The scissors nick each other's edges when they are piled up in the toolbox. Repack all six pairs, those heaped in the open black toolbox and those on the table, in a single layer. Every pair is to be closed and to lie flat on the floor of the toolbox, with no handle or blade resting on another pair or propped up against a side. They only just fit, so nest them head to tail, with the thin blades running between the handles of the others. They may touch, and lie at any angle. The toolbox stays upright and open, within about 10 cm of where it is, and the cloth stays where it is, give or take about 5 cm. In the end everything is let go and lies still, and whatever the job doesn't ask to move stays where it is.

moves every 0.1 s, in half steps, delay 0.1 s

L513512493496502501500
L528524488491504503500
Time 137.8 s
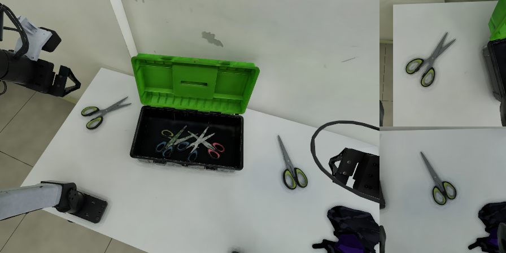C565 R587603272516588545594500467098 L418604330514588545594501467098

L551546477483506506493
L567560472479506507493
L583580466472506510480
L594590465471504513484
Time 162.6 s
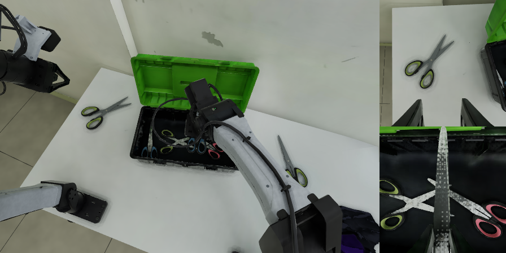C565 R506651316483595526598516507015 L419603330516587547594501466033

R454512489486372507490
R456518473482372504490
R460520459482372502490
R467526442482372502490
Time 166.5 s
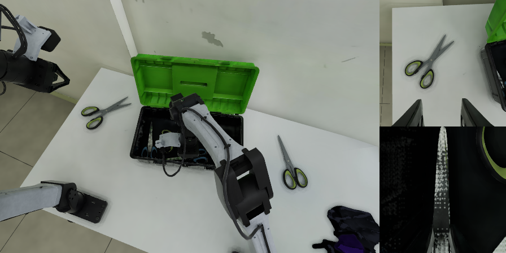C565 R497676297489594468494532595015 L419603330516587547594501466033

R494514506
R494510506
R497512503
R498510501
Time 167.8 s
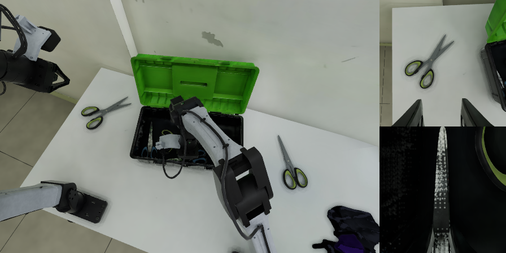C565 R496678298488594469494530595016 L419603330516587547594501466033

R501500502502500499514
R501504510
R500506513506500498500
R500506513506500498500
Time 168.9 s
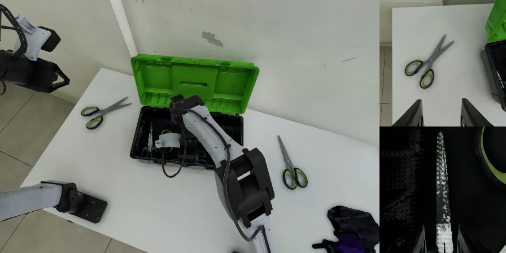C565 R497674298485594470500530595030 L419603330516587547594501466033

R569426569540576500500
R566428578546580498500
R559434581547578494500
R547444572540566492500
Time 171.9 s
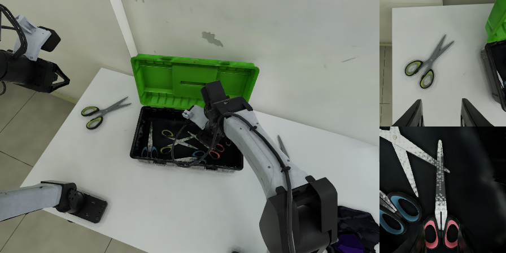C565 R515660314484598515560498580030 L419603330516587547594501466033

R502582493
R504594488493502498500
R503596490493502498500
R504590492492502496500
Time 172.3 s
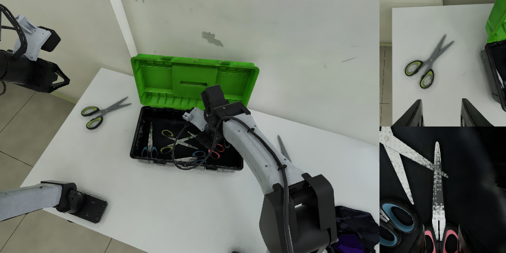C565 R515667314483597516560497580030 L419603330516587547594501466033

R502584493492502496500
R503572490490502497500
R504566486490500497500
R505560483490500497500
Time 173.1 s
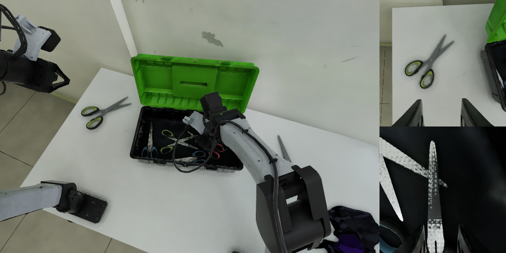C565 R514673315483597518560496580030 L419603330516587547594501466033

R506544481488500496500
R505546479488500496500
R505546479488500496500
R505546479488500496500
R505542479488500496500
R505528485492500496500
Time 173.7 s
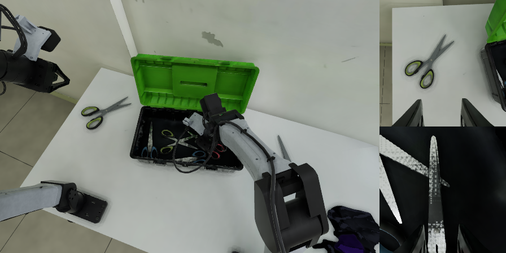C565 R515677314484598515560498580030 L419603330516587547594501466033

R502510493
R501504496
R501504496
R501504497500500500470
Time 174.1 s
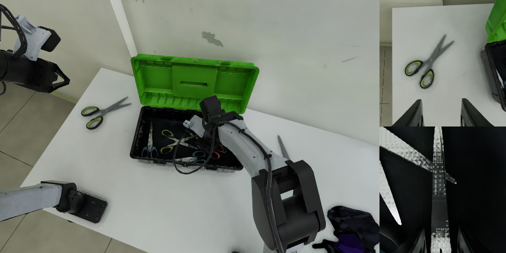C565 R515678313484598514560499580030 L419603330516587547594501466033

R501502497500500500470
R501502497499500498486
R501502497499500498486
R503502497499500498486
R502482499
R502462499
R506440498501508497490
R509420501503516497490
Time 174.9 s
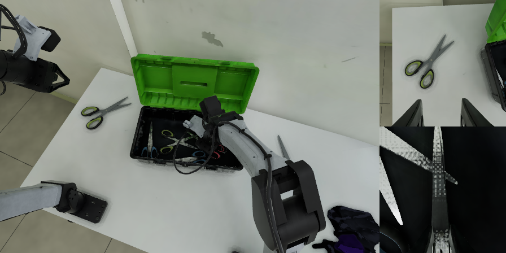C565 R516678312485598512560500580015 L419603330516587547594501466033

R520418503507544495490
R533418503512570492490
R547428500514594486490
R557446494511610483490
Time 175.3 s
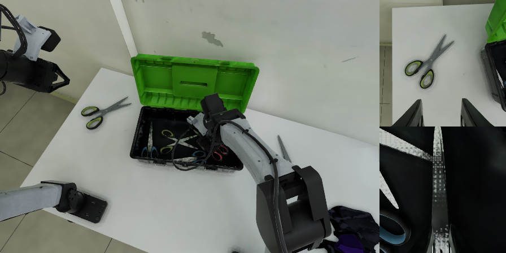C565 R520672312493598516579495561015 L419603330516587547594501466033

R562462489506620481490
R564470488503624480490
R560476489502616480490
R556484495502608480490
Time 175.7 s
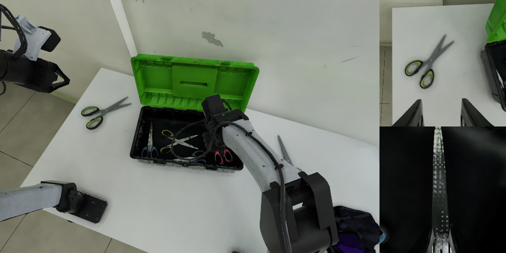C565 R529670309512598514599486510015 L419603330516587547594501466033

R542500498501580485490
R531510493498554488490
R522504496499532492490
R513496502502518495490
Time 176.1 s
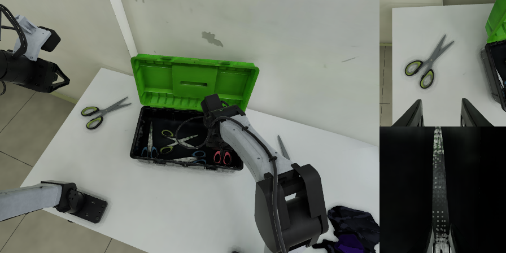C565 R532673309521598508596481479015 L419603330516587547594501466033

R508488506502510495490
R506484506503504497490
R506484506
R506484506
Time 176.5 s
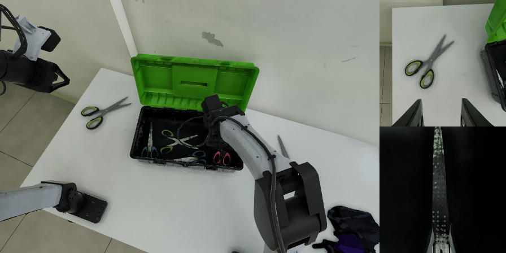C565 R532674309521597508595481475015 L419603330516587547594501466033

R506484506
R506484506
R504484505
R504486505
R502488506
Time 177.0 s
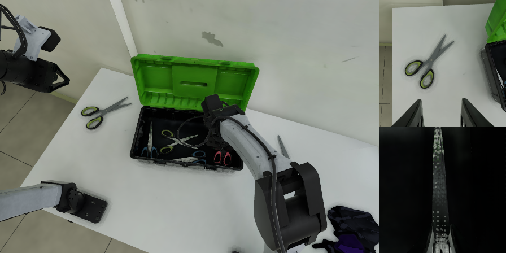C565 R533673309522597508595480475015 L419603330516587547594501466033

R501492502
R501494502
hold
hold
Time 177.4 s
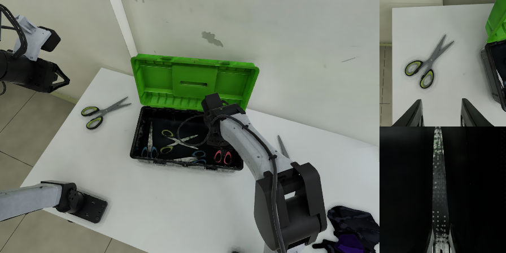C565 R533672309523597508595480475015 L419603330516587547594501466033

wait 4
R501508497502502499490
R502516493
R502528493
R503536490
R502532495
R501526497
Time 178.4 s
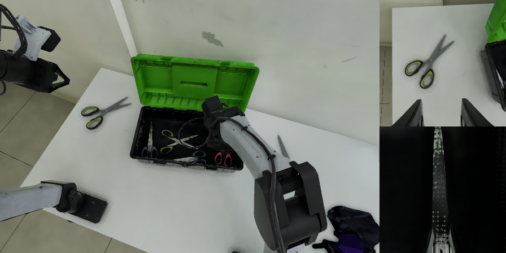C565 R534675308523597507594479474015 L419603330516587547594501466033

R499520498
R501516496
R501516496
R502516493
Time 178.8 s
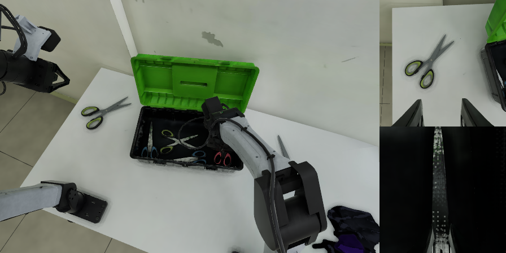C565 R534675309523597509594480474015 L419603330516587547594501466033

R502516493
R502516493
R502516493
R502514493
R500512494
R501508496
R499508498
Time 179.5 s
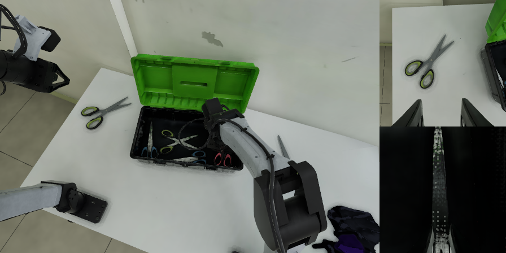C565 R534676308523597509594480474015 L419603330516587547594501466033

R501506497
R499504498
R499504498
R499504498
hold
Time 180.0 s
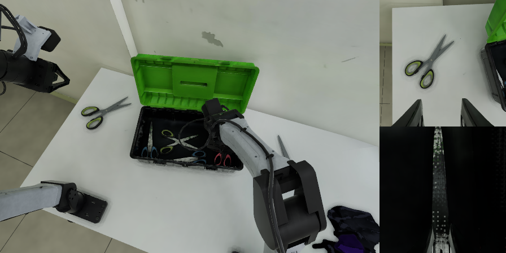C565 R534677308523597508594479474015 L419603330516587547594501466033

hold
hold
hold
R500500500500500500522 L516512497496508501500
R500500500500500500522 L530522494494514502500
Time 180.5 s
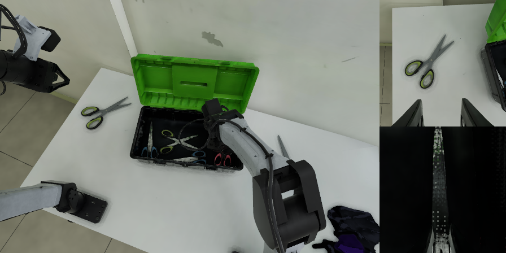C565 R534677308523597508594479474018 L419603330516587547594501466033

R501480502501500502518 L555544487489526504500
R501462502 L573562485484536503500
R493426498 L593578482481546507500
R486390496505500502500 L608588483480554509500
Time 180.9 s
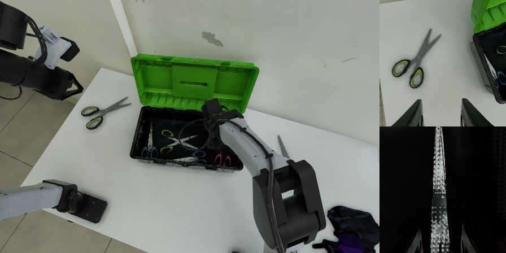C565 R534676308524597506594479474036 L429611327521591537587500451033

R485354482511502502500 L619596483481560513500
R485328463517504505500 L622600484482562515500
R505326447518504504500 L620600485483560517500
R527338439518506504500 L618600486485560518500
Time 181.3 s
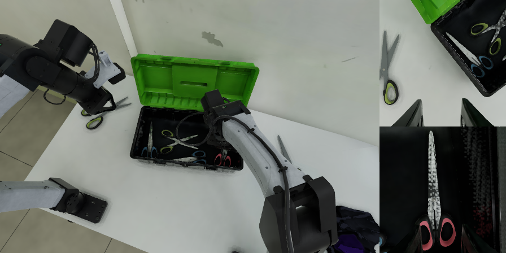C565 R532656305522597512594482472036 L449626323523596518566498425033

R563356433518506504500 L618600486488560521505
R587370429519504506500 L617600484489562523505
R611384424518504504500 L615596483492560524500
R616392425518498504500 L614588485495560523500
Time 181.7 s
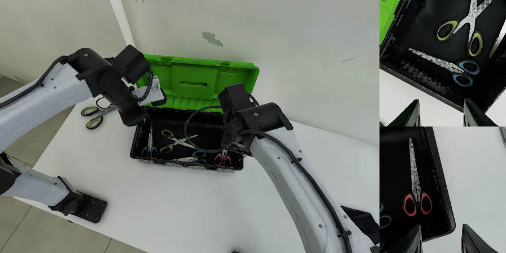C565 R545635295521595521593488464036 L469643319514599503538497408037

R610400427518492504495 L601574485498554520500
R606406428518488504495 L586564486498550520500
R602410430518486504500 L564554488500540517500
R597410432519482506500 L547546490500534517500
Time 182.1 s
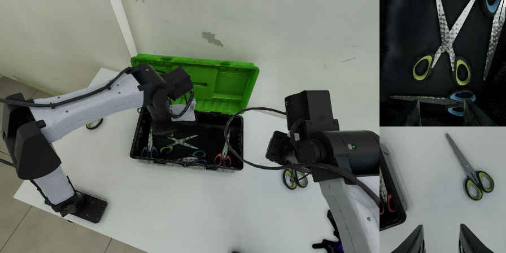C565 R566620285522593531591492459031 L486655316506600499512499401037

R582416439519480506500 L526536491501524515500
R567416451521476505500 L517528494500516511500
R545426465520476503500 L502522495499510509500
R531436474518476504500 L499520496498506507500
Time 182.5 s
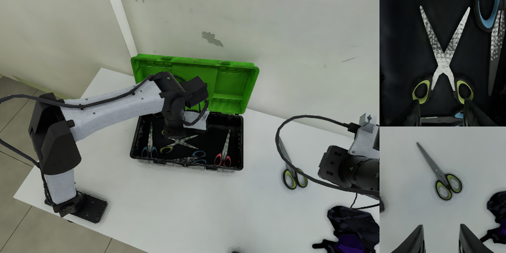C565 R584610275521591536590496457031 L490659316502600500503500400037

R514450485516478503500 L496514495498504507500
R503458490514480504500 L495512493496502506500
R493468498512482504500 L495512491496502506500
R491472503511484502500 L495512491496502506500
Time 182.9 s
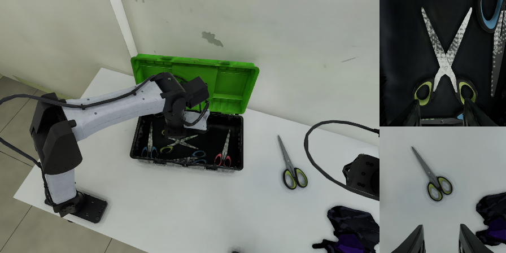C565 R588606271519590539592498461031 L491659316502600501502501400037

R489478506511488502500 L495514493496502508500
R488480508511490500500 L493514492496502508500
R490480508511492500500 L493512492496502508500
R490480508511492500500 L495510493496502506500
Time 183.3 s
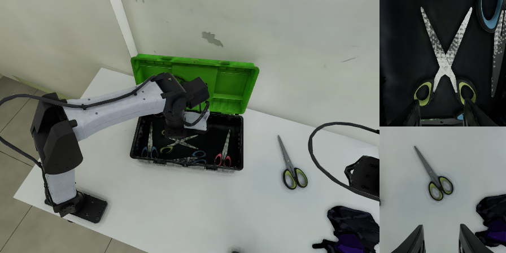C565 R588606271518590540593498463031 L491660316501600500502500400037

R490480508511492500500 L495506493495502504500
R491480505509494501500 L496502495
R495482504508496499500 L497498497
R496488501
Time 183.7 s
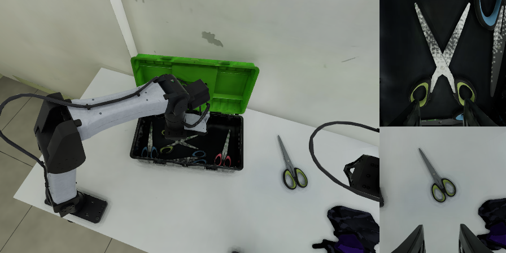C565 R587604272516589544594500466031 L490661315499600499501499400037

R497496499
hold
hold
hold
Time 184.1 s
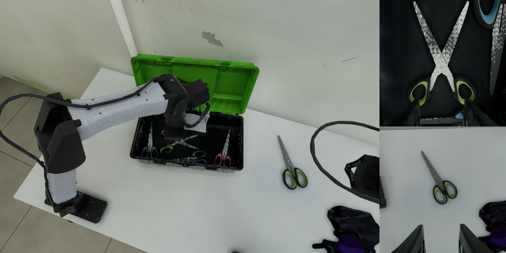C565 R586603272516588545594500466031 L490661315499600499501499400037

hold
hold
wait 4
L502516499
L502532499
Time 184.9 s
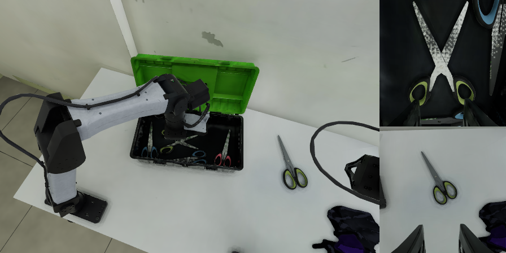C565 R586603272516588545594500466031 L490661315499600499501499400037

L502556499
L499574498500502500500
L502578499
L505574502
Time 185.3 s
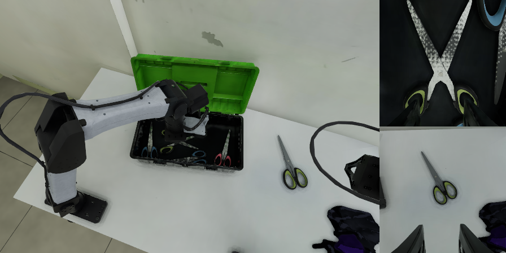C565 R586603272516588545594500466031 L489669315499600498501498400037

L508560504
L505552502
L503540501
L502536499
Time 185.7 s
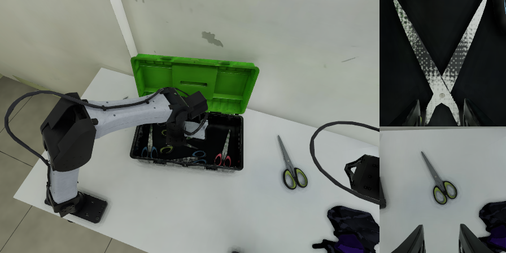C565 R586603272516588545594500466031 L490675315500600499500499400037

L500530500
L497528497
L494522496
L494518496
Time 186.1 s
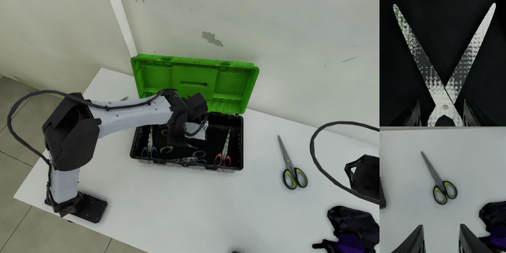C565 R586603272516588545594500466031 L491677315501600500500500400037

L495516498
L494516496
L494514496
L495514498
L495514498
L494514496
L494510496
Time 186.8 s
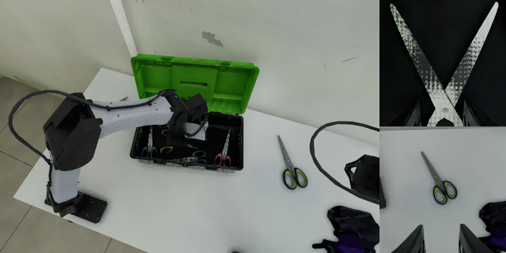C565 R586603272516588545594500466031 L490678315500600499500499400037

L497506497
hold
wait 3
L497502499
L497502499500500500463
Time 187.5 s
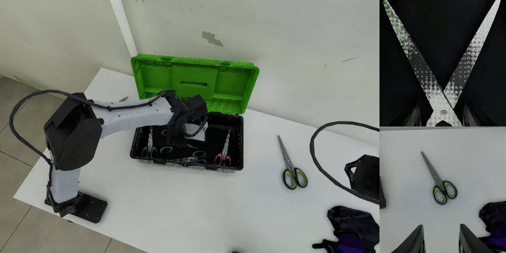C565 R586603272516588545594500466031 L490679315500600499500499400037

L497502499500500500463
L497502497499500503481
L495502498499500503487
L497502497499500503487
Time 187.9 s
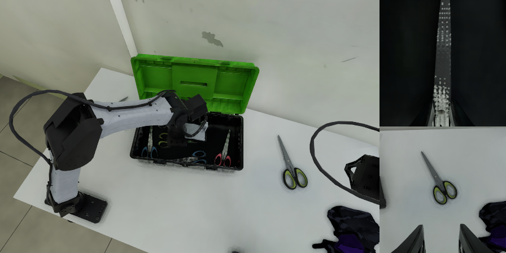C565 R586603272516588545594500466031 L490679315501600500500500400015

L495502498499498503487
L497482497
L497462497498500501490
L502450493499494503490
L511440490501490502490
L522444484503480497490
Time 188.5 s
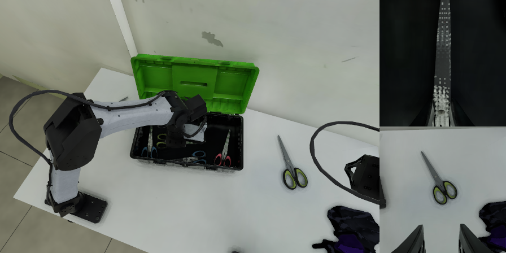C565 R586603272516588545594500466031 L489677314498600497501497400015

L524454477505472496490
L515470476504470494490
L513474483506472492490
L509478495506478492490
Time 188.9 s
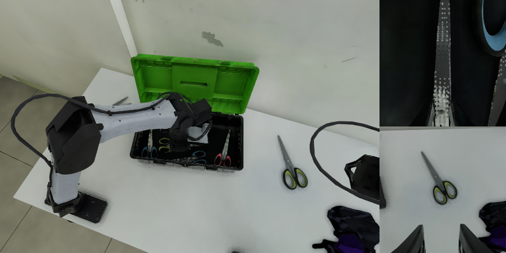C565 R586603272516588545594500466031 L491677309495600496511497401015

L515470505509484488490
L519464512510490486490
L517462513509494488490
L517462513509494488490
